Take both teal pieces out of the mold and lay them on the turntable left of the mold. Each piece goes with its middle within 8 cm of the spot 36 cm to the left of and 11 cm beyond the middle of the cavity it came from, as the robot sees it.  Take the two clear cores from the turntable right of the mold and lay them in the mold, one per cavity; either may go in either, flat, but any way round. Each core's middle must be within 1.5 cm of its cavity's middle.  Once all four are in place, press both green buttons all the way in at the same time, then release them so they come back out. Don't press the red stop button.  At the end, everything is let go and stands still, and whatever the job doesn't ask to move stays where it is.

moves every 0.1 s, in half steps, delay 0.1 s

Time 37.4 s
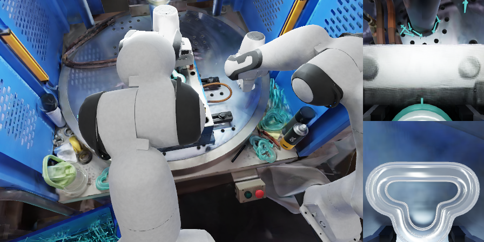C561 R570732437500600500514500401053e592607348 L484689414499600500598501520063e482591304

R501482496
R501470498 L501498498500500500460
R501460498 L501498498500500500460
R501438498 L501490498500500500460
R501418498 L501482498500500500460
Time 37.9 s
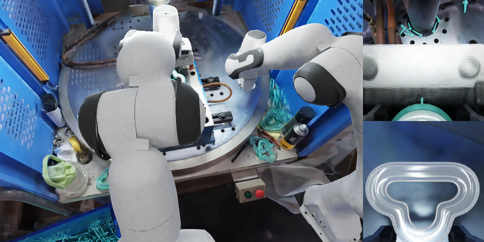C561 R570729436499600500513500401053e593605347 L484689414499600500598501520060e482591304

R501390496499494498490 L496462499500500500460
R501368496499490496490 L494444498
R502352494502480494490 L468416498500496500490
R502344492502476494490 L439390495501494498490
R494346484502468494490 L389384492502478499490
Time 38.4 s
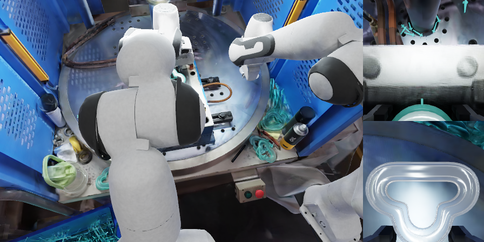C561 R569709437498600499518500402053e597595340 L484686414499600499598501520060e481590303

R485350479502462494490 L351402486502462499490
R461366469502458494490 L333444481499440496490
R442380462502456492490 L335478482500422492490
R416408456504456493490 L344500488501412490490
R399430451504456493490 L351506494501408490490
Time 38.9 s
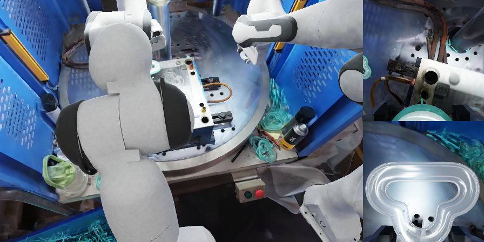C561 R564685433496600499538500407053e603585331 L458670412496600499589504545060e477586298

R385456451504456493490 L351508501501406488490
R378474452504456491490 L350510506501406488490
R375488455504456491490 L347512510503404488490
R374494459504456491490 L344514511503404490490
R373498463506456491490 L346524514504404491490
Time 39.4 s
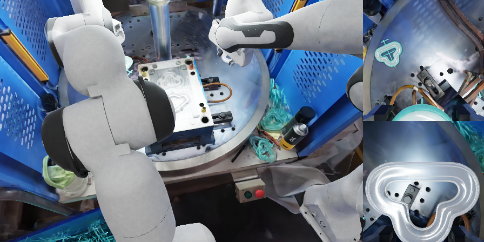C561 R539676419496600498564501423053e601582325 L424669407499600497541503591060e468590300

R370504468506456491490 L348534514504406491490
R367510472507456489490 L361566518505406489490
R364512473507456489490 L371594518506408491490
R360514474507460489490 L405630523506408491490
R358514473508462492490 L433654526508408494490
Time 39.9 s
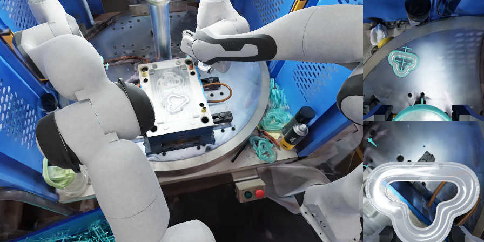C561 R516675406496600497583501444053e594585323 L397677405503600498480502598060e459602306

R361514476508468492490 L470672529510418494490
R363514477508474492490 L492678529509428496490
R378512483508480492490 L504664524509450498490
R391512490508486492490 L507646520508466500490
R418512504508492492490 L504606516508482500490
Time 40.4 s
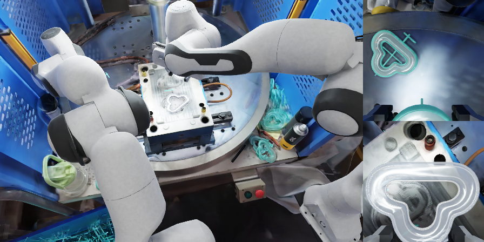C561 R493675395497600496592501460053e584592323 L393708407505600501438503579060e454616313

R439510511508498494490 L501572513506490500490
R461510521508502494490 L495536511506494500490
R477508523508504494490 L491512512508496500490
R484506523508504494490 L488502513508496500490
R488506522508504494490 L491502512508496500490
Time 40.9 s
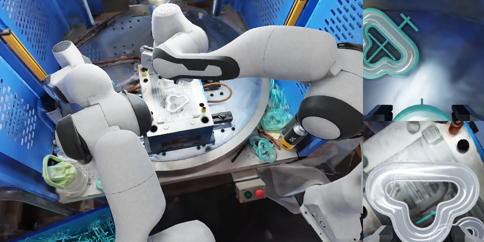C561 R485676393497600496593501464053e580597324 L395720408505600501435503576060e454622316

R488506522508504494490 L491504510508496500490
R488508522508504494490 L491504510508496500490
R487506519507504496490 L492506506506498500490
R488502515505504497490 L495508505
R489496510 L497506503
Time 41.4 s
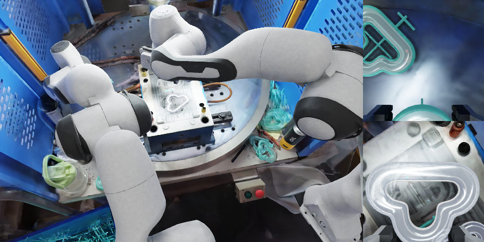C561 R484678395500600499593499463053e578599325 L394720409505600504433501574060e454623316

R494490507 L499504502
R497490503
R502492501
R504496499
R505500497
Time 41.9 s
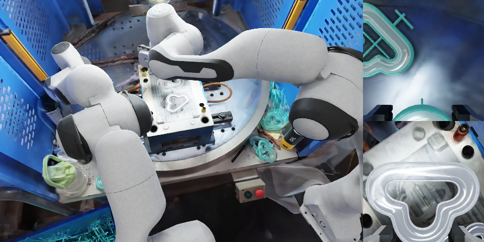C561 R483677396500600500593500462053e577601326 L394721409505600505433500574060e454623316

R505500497
R503500495
R503500495
R503500495
R503500497
R503500497
R505500497
R505500497
R505500497
R502498499
R502496499
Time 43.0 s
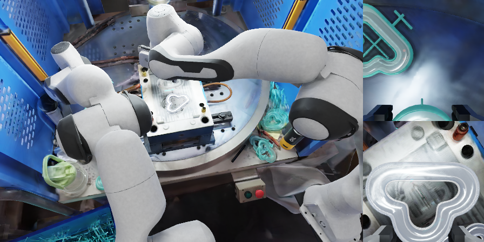C561 R483677396501600500592499462053e577601326 L394720409505600505433500575060e454623316

R501496498
R501496498
R501496498
hold
hold
hold
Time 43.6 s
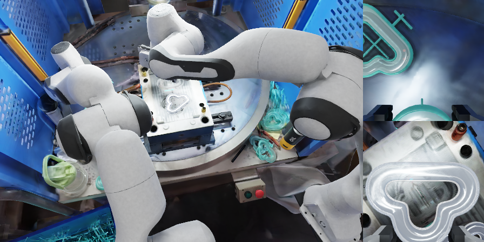C561 R483677396501600499593499462053e577601325 L394720409505600505433500575060e454623316

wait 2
R498516501 L500514500
R497528503 L498526501
R497538503 L497536503
R495544505 L497542505
R494546507 L496540509
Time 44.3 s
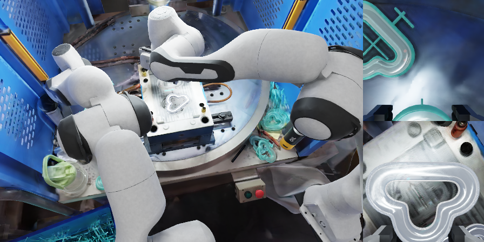C561 R484679395501600499592499462053e578600325 L394723409506600504433501575060e454624316

R492544508 L495536511
R489542510 L495530513
R489540510 L493526513
R490536508 L496520509
R492534508 L496518507
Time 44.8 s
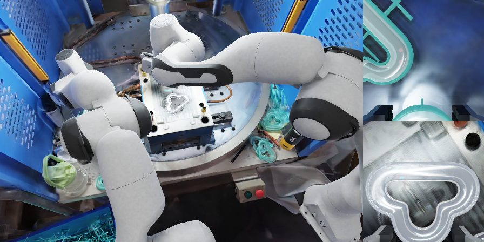C561 R485684395501600499592499462053e577601325 L394730408506600502433502575060e453629317

R492526508 L498512508
R489520510 L498506508
R489516510 L497502510
R487514509 L497500510
R487514509 L497500510506500502519
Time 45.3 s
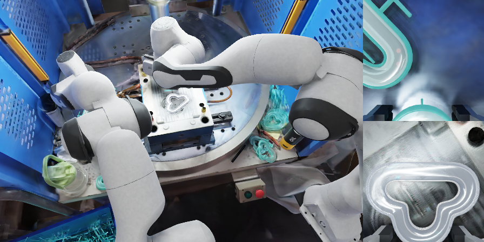C561 R485686394501600499592499462053e577601326 L394732408506600502433502574060e453630318

R487514509 L497500510506500502519
R489514510501498502517 L498500508504502501518
R490510508501498502517
R492504508499498502517 L499498502
R493498504 L500496500
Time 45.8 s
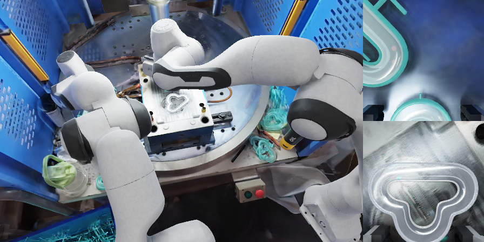C561 R484688395500600500593500462069e576602326 L394731409505600504434500575077e453630318

R495492505 L500488500
R497492503 L500480500
R500484500 L500462500
R501478498 L501444498
R506460493 L505406489
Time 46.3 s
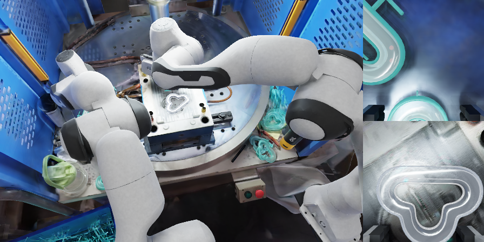C561 R483687396499600501593501463069e576603326 L394730410505600506434499575077e453629317

R513442489 L507374479
R543426468 L518362453
R574414447 L528362425492500498500
R621426416497498495500 L547400382492502498500
R662444387495496495500 L562434349492504498500
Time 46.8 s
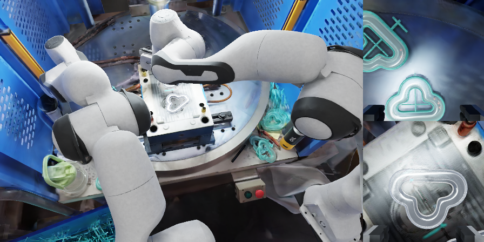C561 R484679395498600501593502463069e580598324 L393711410505599509434497575077e455617314

R690466365496484493500 L578478320496508499500
R705484355496472493500 L585508299501512498500
R712496351492452490500 L594526289505516497500
R712502351490438489500 L599530286508518494500
R708508352491428487492 L600528288510520494488
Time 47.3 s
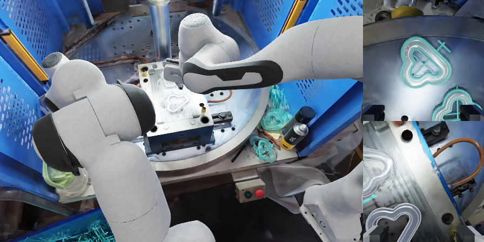C561 R511674378503600496598497478069e598579313 L401710384506599510439496579077e460596302

R701512354491424487492 L597524292512520493488
R689532353493422486487 L594520297512520493484
R679550352493422486493 L592520299512522493495
R659582355496420484482 L589520302512522493480
R642606357496420484495 L588520306512522493495
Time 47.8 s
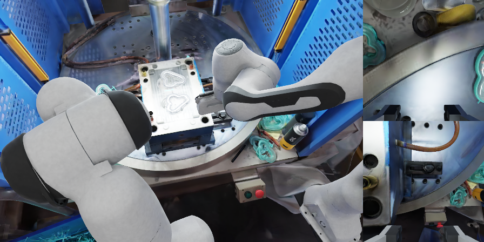C561 R541679356516599493595487527044e618569302 L415719351513598518450491586045e461584288

R622630364498418483482 L585520307512522495480
R610642371498418483500 L584520311512522495495
R600648379501418482482 L584522313512522495481
R594654384503420482495 L581524316510522492495
R585660388503420480485 L577534322510522492486
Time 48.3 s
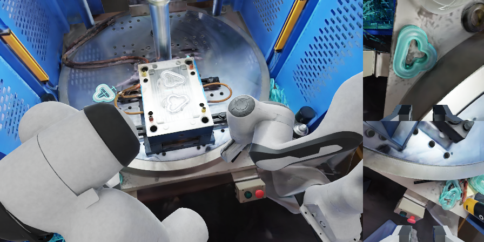C561 R558702334527596504568478570014e619569298 L428727319520595525461485591013e458579278

R581666387503420480500 L574542327510522492500
R574668383503428480491 L570562341511520490492
R569670379505436481500 L566584350511518488500
R561670377504450485500 L556612364509514488500
R553670382504464486500 L548634372505512487500
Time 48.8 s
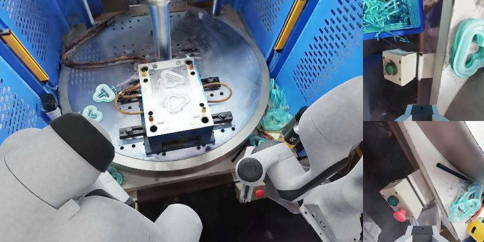C561 R570730314529593523523470593000e597577302 L438737288525593528474479594000e449582272

R540656401503480488500 L538636394503506488500
R530642417504490493500 L527632412500502492500
R523610444503496495500 L520606439500500494500
R519578466 L513578458
R515544489 L508546477
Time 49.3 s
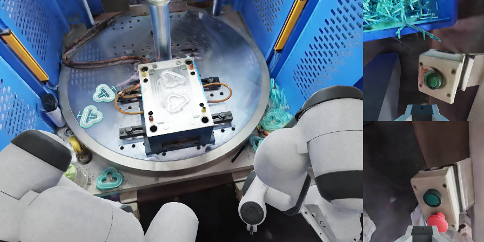C561 R575755295531591528509468595000e570597294 L444758270530591528477479595000e428601274

R512518503 L503520490
R512502509 L501504496
R514494510 L503496497
R515494506 L505496495
R516494502 L505496495
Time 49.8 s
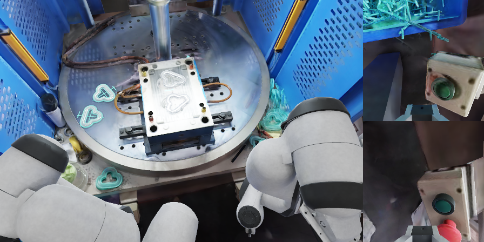C561 R575759295531591528508468594000e566603292 L444762269531591527477479595000e424607274

R515494498 L505496495
R513494497 L505496495
R509494498 L507496496
R504496499 L509496498
R499496502 L506496500
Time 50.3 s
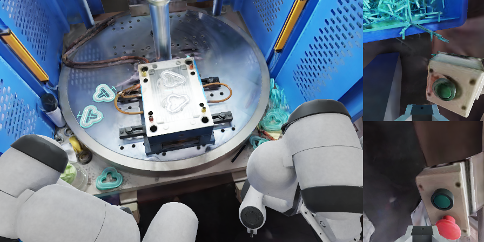C561 R577759294531591529509467594000e566603291 L444762268531591529476478595000e423607274

R498496501 L504496501
R498496501 L499496502
R498496501 L498496501
R498496501 L498496501
R498496501 L498496501
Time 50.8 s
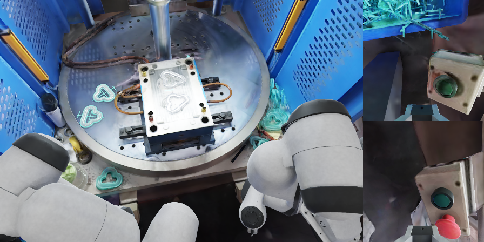C561 R577759295531591529509467594000e566603291 L445762268531591528477479595000e424607275

R498496501 L498496501
R498496501 L498496501
R498496501 L498496501
R498496499 L498496501
L498496501
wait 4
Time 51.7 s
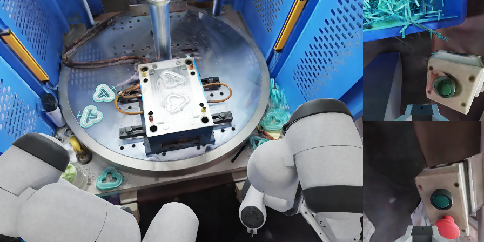C561 R577759295531591529509467594000e566602291 L445762268531591528477479595000e424606275

hold
hold
hold
R498506506 L501508502
R500512508 L500514506
R498518514 L499522510
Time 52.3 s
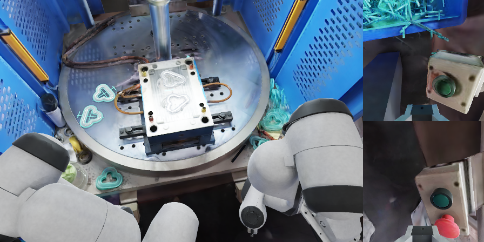C561 R577759295531591529509467594000e566602291 L445761268531591528476479595000e424606275

R497526520 L500530515
R496532522 L499536518
R494538521 L497540520
R494542517 L499544520
R492548514 L500546516
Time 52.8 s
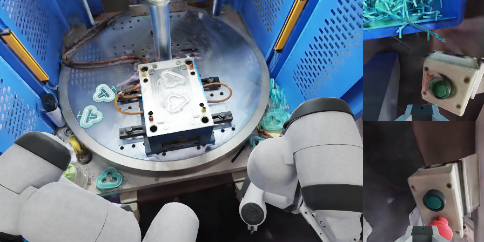C561 R577759298531591529508467594000e566602292 L444762270530591529475478594000e424607276

R493550513 L502546515
R495550511 L503546513
R496546509 L503542511
R496544509 L502540509
R494542507 L502538509
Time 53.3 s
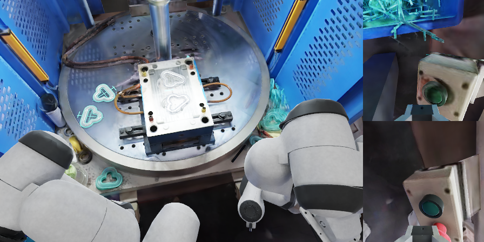C561 R576761300531591529508467594000e565605292 L444764273530591529475478594000e424609278

R494540507 L502538509
R494540507 L504538509
R496540507 L504538509
R496542509 L504538507
R496542509 L504538507
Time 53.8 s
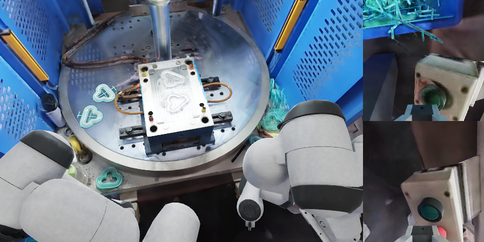C561 R576762301531591529508467594000e564606292 L443766274530591530475478594000e423610278

R496542509 L504538507
R496542507 L504538509
R496542507 L504538509
R496540507 L504536507
R496540507 L504536507
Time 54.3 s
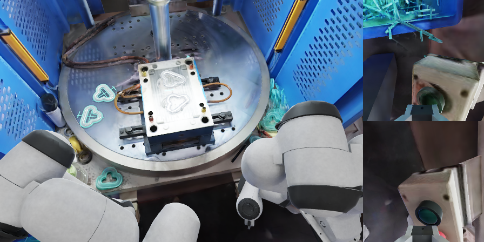C561 R576763302531591529508467594000e563607293 L443767275530591530475478594000e423611279

R496540507 L502536507
R497538505 L503534505
R497538505 L503534505
R497536503 L505532503
R497536503 L505532503
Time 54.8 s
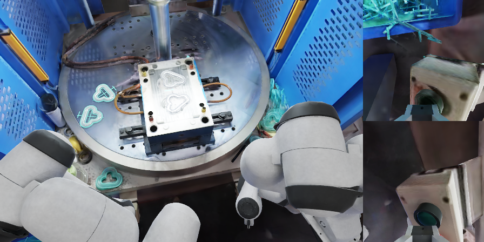C561 R576764302531591529508467594000e563608293 L443767275530591530475477594000e423612280

R497534503 L505532503
R499532502 L505532503
R506526502 L506530502
R507520498 L506526500
R507520498 L507526498
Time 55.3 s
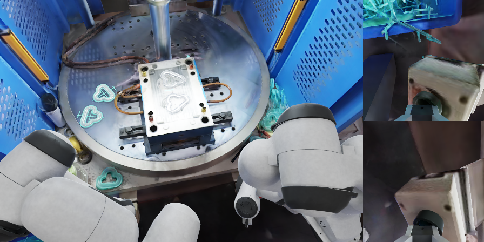C561 R575766303530591529510467594000e562610293 L443768276530591530475477594000e423612280

R507520498 L507526498
R507520498 L507526498
R507520498 L507526498
R507520498 L507526498
R507520498 L507526498
R507520498 L507526498
R507520498 L507526498
R507520498 L507526498
R509508490 L509514488
R509496480 L509502480
R513464466499500498514 L513468464499502498514
R517432451499500498511 L517436451499502498510
R515394458501500498540 L516398455499504498540
R516362479503500497540 L511364472501502498540
R516360502503498497540 L505364489502502501540
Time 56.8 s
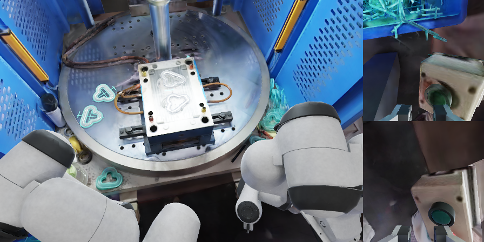C561 R575763298530592527510469595023e563607292 L444766272531591528476479595022e423611279

R519372513503498497532 L501372496501500502534
R526406513503500497518 L505404495501502502520
R531438506503500495508 L512436493501502502509
R531460500504500493500 L515460489
R530474495502498492500 L515474489
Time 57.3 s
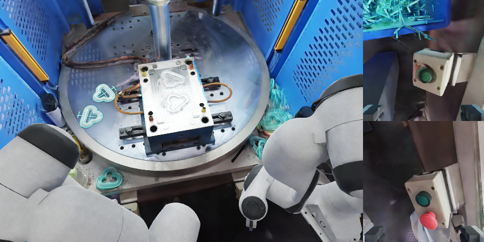C561 R573747299528592527511469594078e577590296 L442750272530591529475478594078e434594274

R526478496502498492500 L513478489
R525478498502498492500 L511478490
R521478499502498494500 L510478492
R513480499 L503480495
R504484501 L501484498
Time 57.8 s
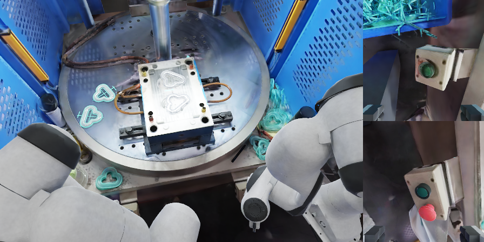C561 R576746298531591528509468594078e578589296 L445749271531591529476478595078e435592273

R499490502 L498490499
hold
hold
R498506499 L499506498
R499508498 L501508498
